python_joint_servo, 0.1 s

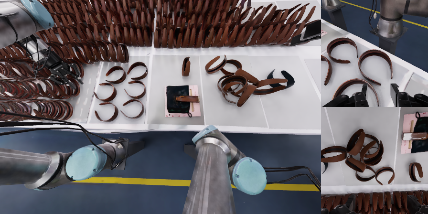R joints 45 -126 110 -95 -71 -41, 374 -368 431, 48 -1 -88, 1 100 0, 87. L joints 110 -72 95 -73 -105 -14, 356 498 174, -49 -45 -75, -65 76 -3, 42. Camera 107 6 644, 29 5 -95, 7 -100 -3
right.servo_j([0.777, -2.207, 1.928, -1.663, -1.235, -0.720])
right.gripper.move(0.087)
left.servo_j([1.918, -1.264, 1.659, -1.276, -1.828, -0.252])
left.gripper.move(0.042)

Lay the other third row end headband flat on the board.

left.servo_j([1.918, -1.261, 1.661, -1.280, -1.828, -0.252])
